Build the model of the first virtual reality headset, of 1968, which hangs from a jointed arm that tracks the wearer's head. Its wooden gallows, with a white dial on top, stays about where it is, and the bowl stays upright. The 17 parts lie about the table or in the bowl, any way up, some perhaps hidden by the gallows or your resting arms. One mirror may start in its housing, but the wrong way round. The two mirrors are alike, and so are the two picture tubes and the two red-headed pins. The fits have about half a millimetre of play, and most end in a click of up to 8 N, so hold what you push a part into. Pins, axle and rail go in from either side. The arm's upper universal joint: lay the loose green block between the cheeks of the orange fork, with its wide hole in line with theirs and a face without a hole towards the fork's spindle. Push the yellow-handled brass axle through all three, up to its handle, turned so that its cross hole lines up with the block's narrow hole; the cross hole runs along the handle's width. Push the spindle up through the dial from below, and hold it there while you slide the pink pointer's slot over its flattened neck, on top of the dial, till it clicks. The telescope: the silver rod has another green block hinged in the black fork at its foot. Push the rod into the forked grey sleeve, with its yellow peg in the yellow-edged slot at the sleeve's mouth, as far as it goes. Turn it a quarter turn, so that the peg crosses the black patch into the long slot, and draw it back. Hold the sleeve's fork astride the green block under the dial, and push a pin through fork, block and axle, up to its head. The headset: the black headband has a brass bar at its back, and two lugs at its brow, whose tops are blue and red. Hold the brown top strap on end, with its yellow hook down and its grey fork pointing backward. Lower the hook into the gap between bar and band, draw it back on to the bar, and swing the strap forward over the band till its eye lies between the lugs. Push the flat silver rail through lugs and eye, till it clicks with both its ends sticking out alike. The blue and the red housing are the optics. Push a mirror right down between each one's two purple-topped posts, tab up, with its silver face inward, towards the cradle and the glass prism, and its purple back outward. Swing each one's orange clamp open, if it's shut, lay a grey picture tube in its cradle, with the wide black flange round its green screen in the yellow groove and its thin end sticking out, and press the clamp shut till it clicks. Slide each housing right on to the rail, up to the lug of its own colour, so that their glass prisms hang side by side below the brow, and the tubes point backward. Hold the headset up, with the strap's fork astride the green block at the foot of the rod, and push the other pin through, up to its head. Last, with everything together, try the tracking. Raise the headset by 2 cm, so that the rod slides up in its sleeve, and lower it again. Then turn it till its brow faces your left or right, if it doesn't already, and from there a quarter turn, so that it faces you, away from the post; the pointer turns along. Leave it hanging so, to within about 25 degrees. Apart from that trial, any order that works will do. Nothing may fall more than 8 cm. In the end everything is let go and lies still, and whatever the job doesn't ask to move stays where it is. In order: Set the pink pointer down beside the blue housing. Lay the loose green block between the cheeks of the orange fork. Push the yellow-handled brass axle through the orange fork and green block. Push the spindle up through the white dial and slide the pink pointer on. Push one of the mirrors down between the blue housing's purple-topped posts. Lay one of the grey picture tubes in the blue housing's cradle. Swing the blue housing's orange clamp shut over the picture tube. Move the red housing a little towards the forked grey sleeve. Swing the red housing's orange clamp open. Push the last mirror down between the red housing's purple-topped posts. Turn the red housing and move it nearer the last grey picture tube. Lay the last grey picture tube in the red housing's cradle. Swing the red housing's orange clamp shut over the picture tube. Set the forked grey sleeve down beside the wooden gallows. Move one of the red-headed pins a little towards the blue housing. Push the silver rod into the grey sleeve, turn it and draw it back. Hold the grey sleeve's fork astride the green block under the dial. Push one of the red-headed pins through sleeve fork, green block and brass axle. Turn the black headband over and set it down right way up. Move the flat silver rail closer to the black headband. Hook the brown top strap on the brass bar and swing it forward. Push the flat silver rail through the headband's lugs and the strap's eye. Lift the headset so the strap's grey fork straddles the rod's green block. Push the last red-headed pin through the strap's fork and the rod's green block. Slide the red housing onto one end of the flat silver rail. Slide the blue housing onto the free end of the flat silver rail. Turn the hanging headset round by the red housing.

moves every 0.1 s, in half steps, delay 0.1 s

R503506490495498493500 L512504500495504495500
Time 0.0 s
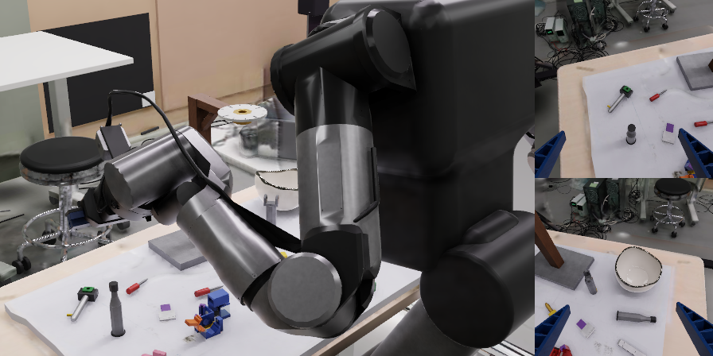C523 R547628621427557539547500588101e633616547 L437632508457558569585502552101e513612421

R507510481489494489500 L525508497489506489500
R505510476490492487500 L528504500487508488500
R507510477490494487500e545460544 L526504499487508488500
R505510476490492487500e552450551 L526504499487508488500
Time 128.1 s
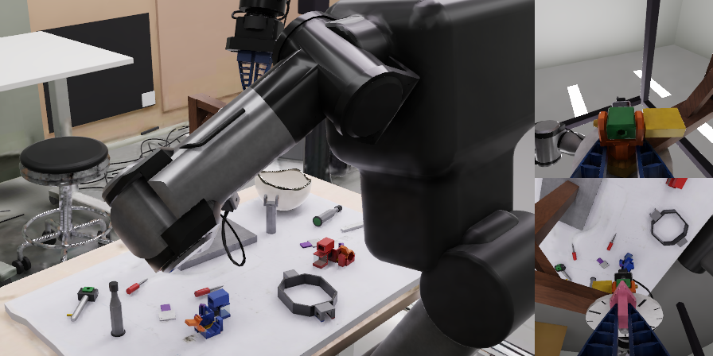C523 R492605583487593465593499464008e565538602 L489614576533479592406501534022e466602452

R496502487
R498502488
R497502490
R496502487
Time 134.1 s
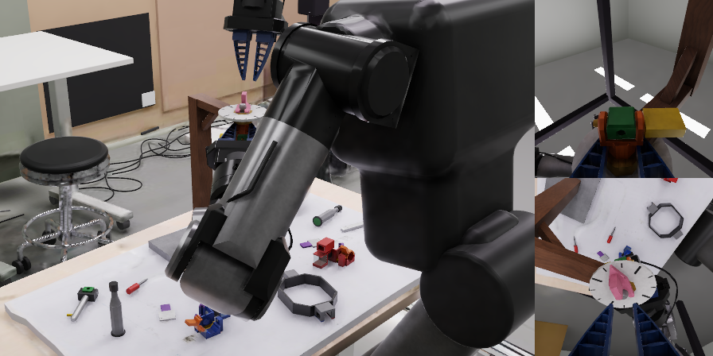C523 R491593581488593465593499464019e563532600 L488614576503476597400501503032e487616444

R498470498 L502506500
R498472498 L502506500
R498472498 L502504500
R498476498
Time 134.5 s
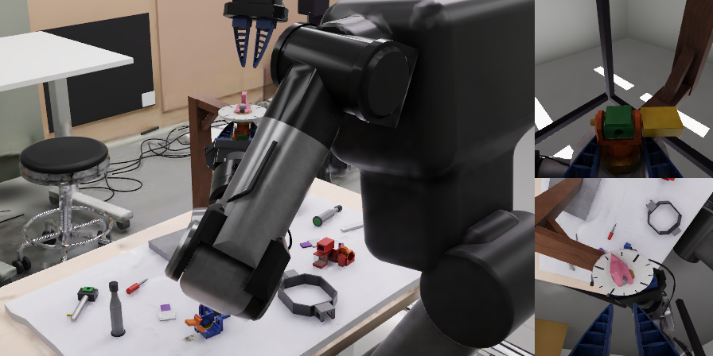C523 R491588581488593465593499463019e563530599 L488614576503476597400501503033e487616444

R498486498
R498496498 L501502492
L500504484
Re498512504 L500506482
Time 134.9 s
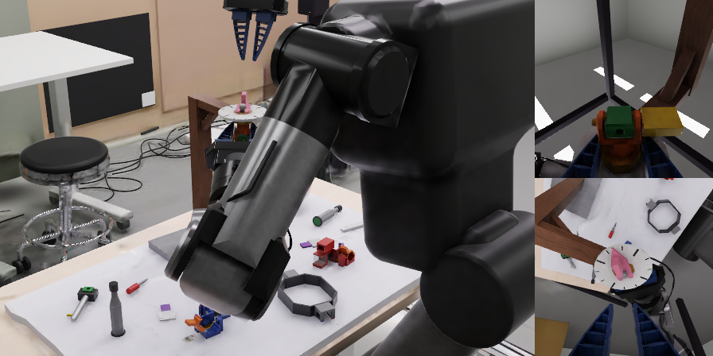C523 R491585581487593466593499463019e563530598 L488615575503476597400501504033e487616443

Re498512504 L502504484
R499504496 L502502484
L500502486
L500502488
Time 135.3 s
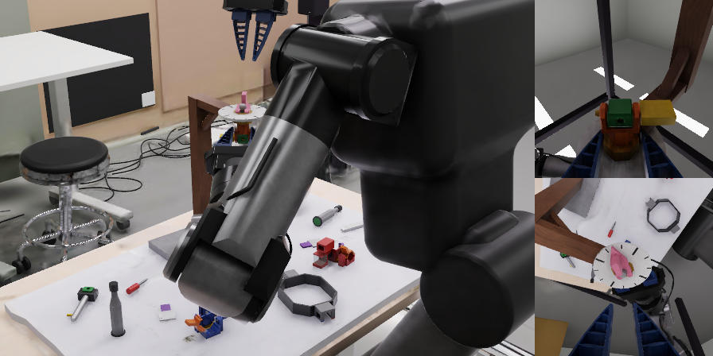C523 R491585580488593465593499464019e562531598 L488616571503476597400501504033e487615441

L502502488
L502502488
L501502490
L501500490
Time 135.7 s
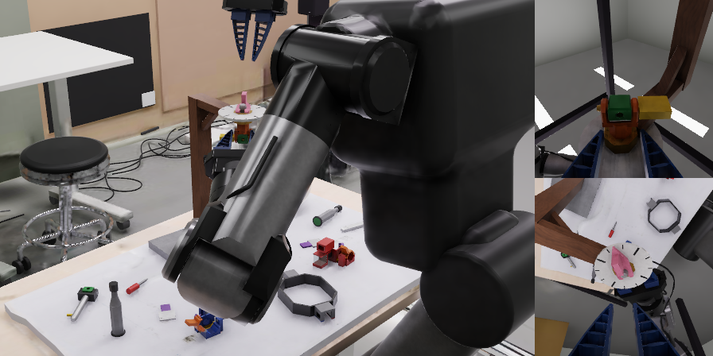C523 R491585580487593466593499464019e562531598 L488616569503476597400501503033e487614439

L501500490
L502502488
L502502488
L501502490
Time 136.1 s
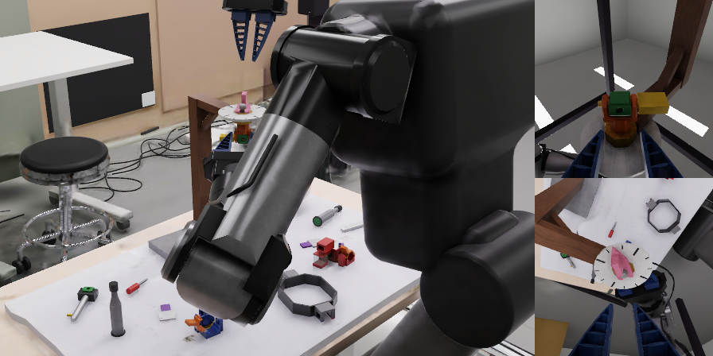C523 R491585580488593466593499464019e562531598 L488617567503476597400501503033e487613438

L501500490
L501500490
L501500492
L501500496
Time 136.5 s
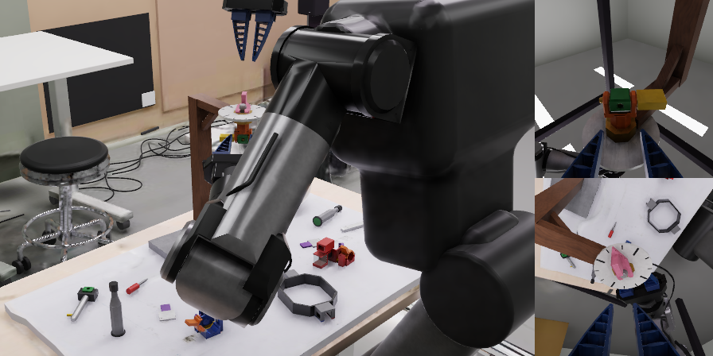C523 R491585580488593466593499464019e562531598 L488617566503477597400501503033e487613436

hold
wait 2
R501510506500504498500e502504502
R503540523503512494500e503518508
R509582543507522489500e504536519
